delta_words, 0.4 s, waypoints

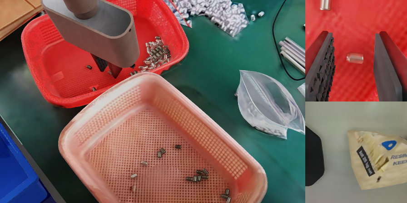R 263 477 -114, -1 100 -2, 62 -1 -78, 82. L -85 563 402, 8 99 13, 86 0 -50, 22. Camera 599, 0 87 50, 100 1 0

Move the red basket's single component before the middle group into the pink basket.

R right 0 tipaway 0 L left 27 up 25 away 9 tipaway 0 open 1
